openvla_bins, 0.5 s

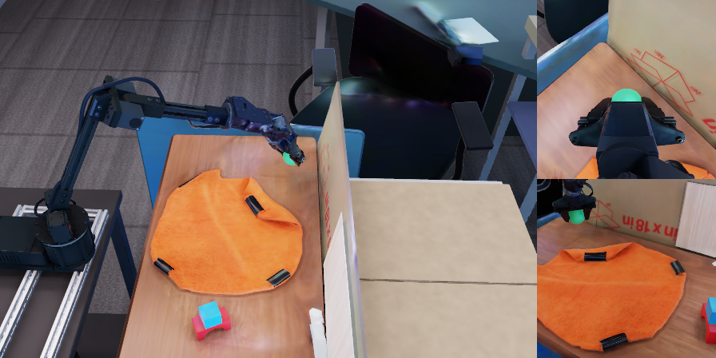R 49 -51 1169, 39 35 85, 69 50 -52, 37. Camera 838, 0 -71 -70

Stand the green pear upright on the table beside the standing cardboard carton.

133 135 139 128 128 128 131
